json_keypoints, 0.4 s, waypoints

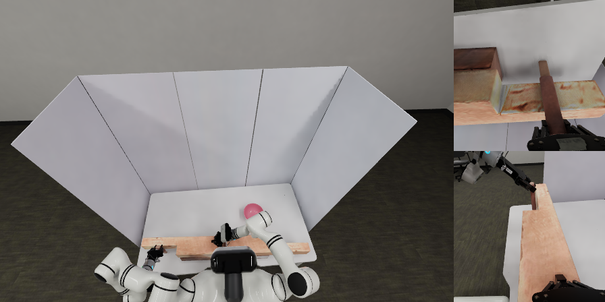R 281 93 157, 1 72 -70, 100 -2 0, 0. L 255 423 182, 76 -2 -65, 3 100 1, 30. Camera -77 34 1421, 66 -4 -75, -5 -100 1
{"right": {"points": [279.5, 7.4, 240.7, 271.3, 93.7, 157.2, 291.3, 93.2, 157.1]}, "left": {"points": [164.1, 425.4, 260.2, 255.8, 448.1, 182.2, 254.2, 398.3, 181.7]}}

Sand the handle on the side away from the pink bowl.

{"right": {"points": [278.7, 5.5, 238.8, 270.5, 90.8, 154.3, 290.5, 90.4, 154.2]}, "left": {"points": [165.6, 397.5, 261.3, 257.2, 405.1, 183.6, 256.6, 385.1, 183.5]}}
